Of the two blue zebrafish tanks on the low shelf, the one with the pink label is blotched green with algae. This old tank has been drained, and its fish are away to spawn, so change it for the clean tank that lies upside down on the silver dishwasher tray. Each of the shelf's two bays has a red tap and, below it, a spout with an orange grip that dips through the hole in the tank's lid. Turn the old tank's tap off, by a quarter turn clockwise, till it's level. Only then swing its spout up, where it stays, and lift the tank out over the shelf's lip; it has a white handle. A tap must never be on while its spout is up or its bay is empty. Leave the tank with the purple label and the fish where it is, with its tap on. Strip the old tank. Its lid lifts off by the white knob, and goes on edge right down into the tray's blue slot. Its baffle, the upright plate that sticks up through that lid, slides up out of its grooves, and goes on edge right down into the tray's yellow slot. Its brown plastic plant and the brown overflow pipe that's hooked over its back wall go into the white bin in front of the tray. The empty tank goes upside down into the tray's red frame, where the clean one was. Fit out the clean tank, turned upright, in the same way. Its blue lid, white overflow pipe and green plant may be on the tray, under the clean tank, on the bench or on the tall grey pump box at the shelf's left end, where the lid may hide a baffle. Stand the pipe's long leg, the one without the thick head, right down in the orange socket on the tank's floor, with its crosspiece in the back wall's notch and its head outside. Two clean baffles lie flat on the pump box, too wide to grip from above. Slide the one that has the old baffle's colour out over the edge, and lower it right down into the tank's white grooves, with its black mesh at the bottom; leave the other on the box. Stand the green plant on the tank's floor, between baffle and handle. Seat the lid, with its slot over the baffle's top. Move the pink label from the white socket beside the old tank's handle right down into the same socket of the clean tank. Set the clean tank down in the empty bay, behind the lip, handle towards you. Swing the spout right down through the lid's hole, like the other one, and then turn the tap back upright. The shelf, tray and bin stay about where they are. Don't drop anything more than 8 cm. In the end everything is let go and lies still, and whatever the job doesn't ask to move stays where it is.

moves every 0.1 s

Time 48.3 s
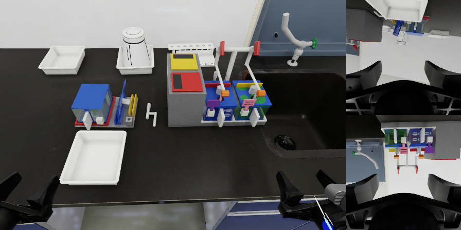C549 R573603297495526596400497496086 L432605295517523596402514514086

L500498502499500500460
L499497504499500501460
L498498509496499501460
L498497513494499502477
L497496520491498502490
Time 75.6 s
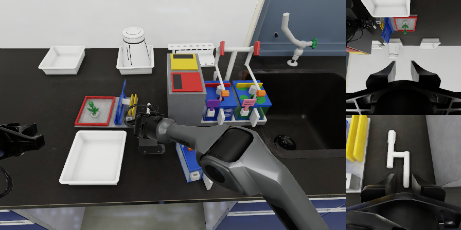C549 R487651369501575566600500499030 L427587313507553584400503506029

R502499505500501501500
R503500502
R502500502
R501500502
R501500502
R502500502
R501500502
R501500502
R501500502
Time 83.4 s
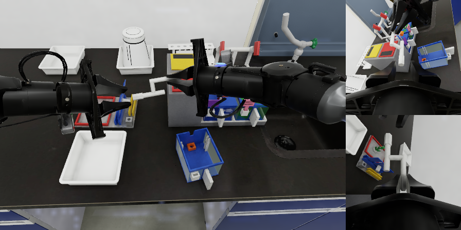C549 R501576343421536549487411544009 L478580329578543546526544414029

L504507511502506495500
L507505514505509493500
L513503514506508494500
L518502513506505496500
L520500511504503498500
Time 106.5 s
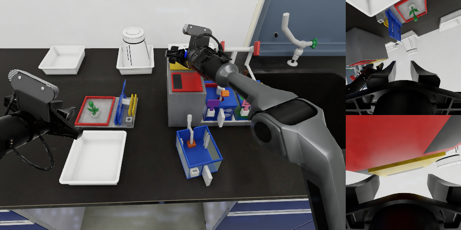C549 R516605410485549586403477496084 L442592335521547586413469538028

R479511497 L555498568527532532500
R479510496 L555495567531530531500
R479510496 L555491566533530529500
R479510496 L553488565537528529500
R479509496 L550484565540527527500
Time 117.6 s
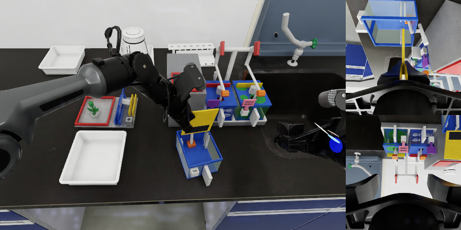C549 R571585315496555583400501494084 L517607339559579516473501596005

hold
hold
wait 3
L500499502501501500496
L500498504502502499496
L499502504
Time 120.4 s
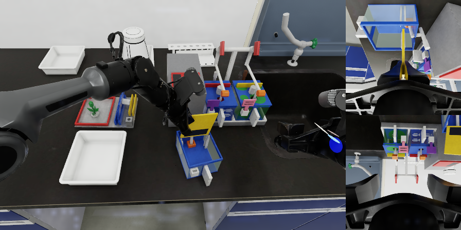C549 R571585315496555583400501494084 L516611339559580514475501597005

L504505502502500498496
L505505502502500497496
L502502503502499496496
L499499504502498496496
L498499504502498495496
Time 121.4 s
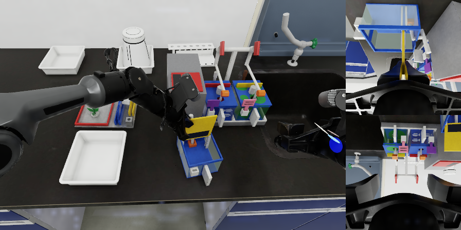C549 R571585315496555583400501494084 L516615339565574516476501597005

L495502501502499495496
L495504500501499496496
L495504500501499496496
L495503501501499496496
L495501501501499497496
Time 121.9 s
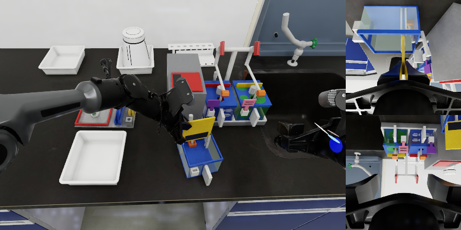C549 R571585315496555583400501494084 L515617339568571517476500597005

L495500502501499497496
L497501500500499498496
L499503499499500499496
L499502499
hold
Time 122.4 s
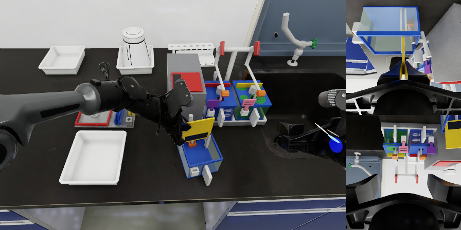C549 R571585315496555583400501494084 L515618339569570517476500597005

hold
L499501499
hold
L498501499
L498501499
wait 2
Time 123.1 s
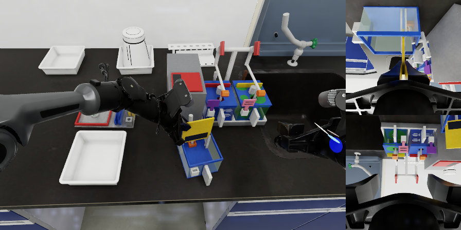C549 R571585315496555583400501494084 L515618339569570517475500597005

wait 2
L499506502
L498512504501499500496
L497518504
L498523504501500501496
L499525503
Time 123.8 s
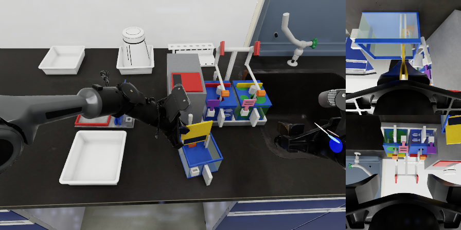C549 R571585315496555583400501494084 L514623339569570517476500597005

L499526503
L499523503500501501496
L499520502
L501511500
L503504498500502500496
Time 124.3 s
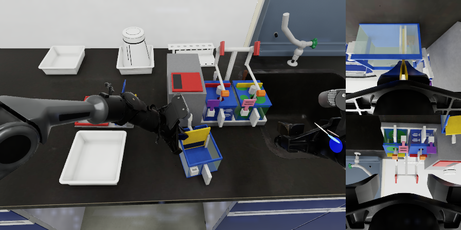C549 R571585315496555583400501494084 L514631339569570517476500597005

L503500498
L503500498
L503500499
L503500499
L503500499
L503500499
L503499499
L503498499
L502498499
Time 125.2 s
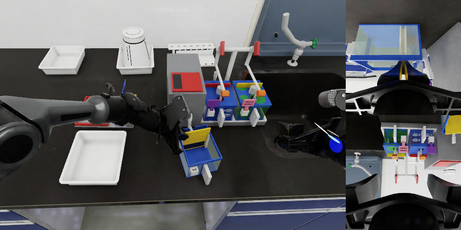C549 R571585315496555583400501494084 L515631339569570517476501597005

L502498499
hold
hold
hold
hold
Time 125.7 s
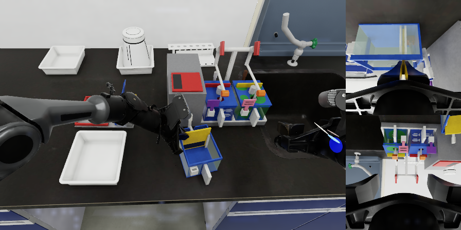C549 R571585315496555583400501494084 L515631339569570516477500597005

L500500499499500500517
L500501499499500500517
L500501499499500500512
L499503499
L492496496
L485490494
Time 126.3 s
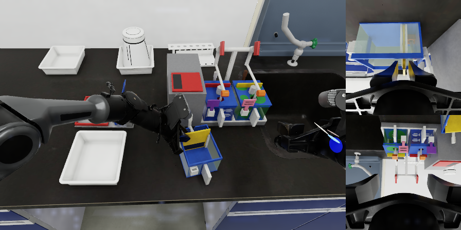C549 R571585315496555583400501494084 L515630339569570516478500597021

L475483493
L466480495498498501500
L449484504495493504500
L436490512492488507500
L422496523491482510500
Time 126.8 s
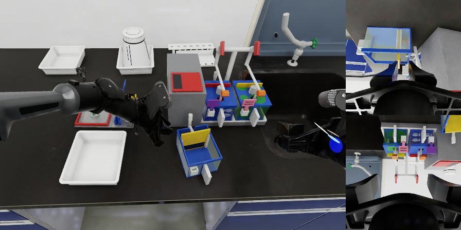C549 R571585315496555583400501494084 L502622340567572517474502596021

L415499531491478511500
L411505535490476512500
L411508537490475512500
L412509539492474512500
L412512541493473512500
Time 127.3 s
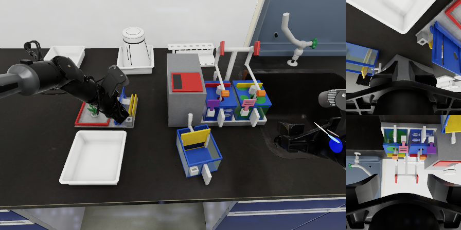C549 R571585315496555583400501494084 L464621355546585525442507581021

L414515545495472511500
L415516547497472511500
L422517546499475510500
L430516543500477509500
L448514532500483506500
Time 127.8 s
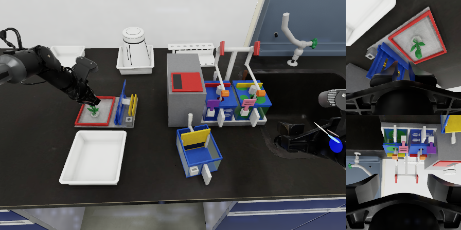C549 R571585315496555583400501494084 L434627372524592532418502557021

L463511523501488504500
L481507514501493502500
L493504508502497501500
L496501506503498501500
L496500506503499502500
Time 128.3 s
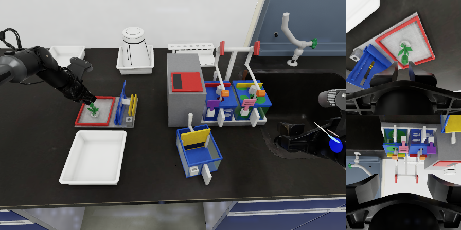C549 R571585315496555583400501494084 L429630375521593531414502551021

L496499506503499502500
L496499506503499501500
L496499506503499502500
L495499506503499502500
L495499506503499502500
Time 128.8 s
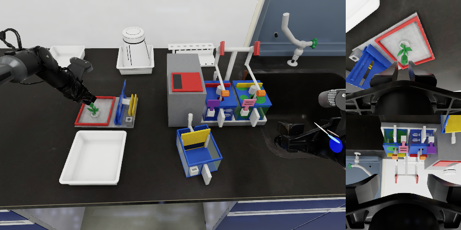C549 R571585315496555583400501494084 L429630376520593532414502550021

L497499505503499501500
L498499503
L499500501
hold
hold
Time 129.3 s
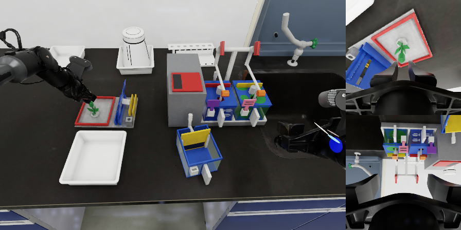C549 R571585315496555583400501494084 L428630377519592534413500550021

hold
hold
hold
hold
L502505502500501500513
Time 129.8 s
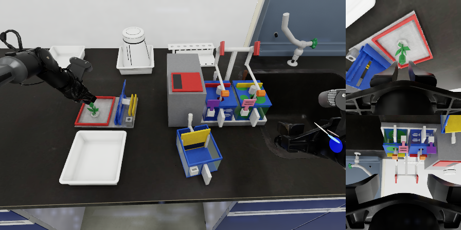C549 R571585315496555583400501494084 L428631377519592534413500550024

L506512504499501499513
L507518506499501499507
L508523507
L508520509
L507515510
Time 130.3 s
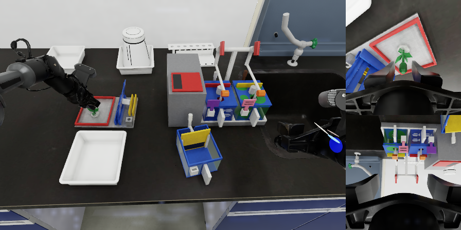C549 R571585315496555583400501494084 L429638378519593532413501550034

L504506507
L501499505
L500496504
L500496504
L500497503
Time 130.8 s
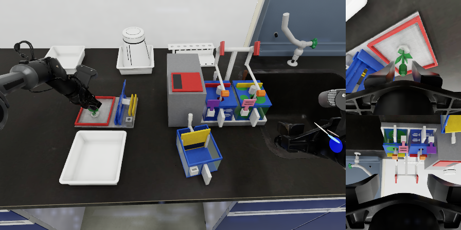C549 R571585315496555583400501494084 L430639378520593532413501550034

L500497502
L500497503
L500497502
L500498502
hold
L500500500500500500467
L500501499499500500467
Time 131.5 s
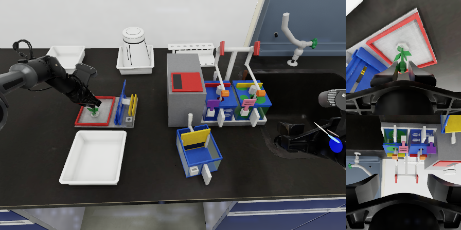C549 R571585315496555583400501494084 L430638379520592534413501550018

L501501499499500500481
L501501499499500500486
L500501499500500500486
L500501499500500501486
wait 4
L501493499
L502485498499500500490
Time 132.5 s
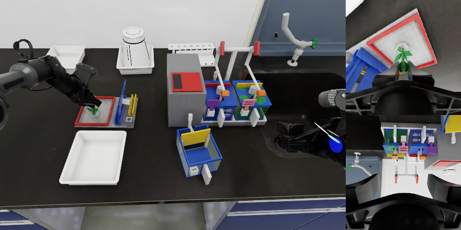C549 R571585315496555583400501494084 L430638379520592533413501550016

L510478488496502500490
L518471480495503501490
L533465468494505503490
L545465456492506504490
L556470449490507504490
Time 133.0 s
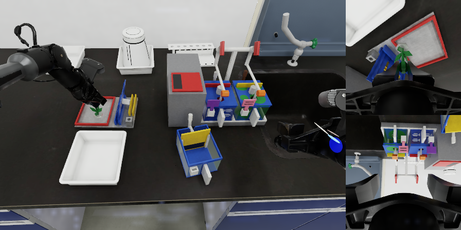C549 R571585315496555583400501494084 L438628370518595526416502554016

L560475447491507504490
L564479451494506502490
L566482456496506501490
L570483462499505499490
L572483466500505498490
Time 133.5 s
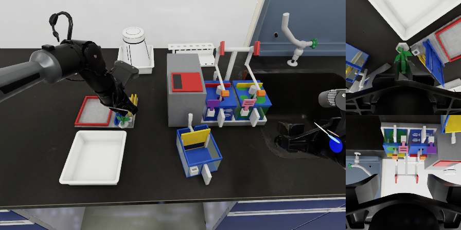C549 R571585315496555583400501494084 L466617352519596519422503562016

L573486469501504498490
L575488472502504497490
L576487474503504497490
L577487476505504496490
L578493478506505497490
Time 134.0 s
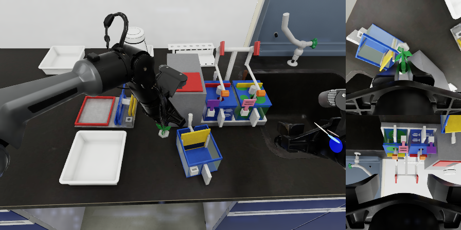C549 R571585315496555583400501494084 L501610337526594521427505568016

L579499480506505498490
L569509488507505499490
L558518494508504500490
L534522499506503501490
L517523502504501501490
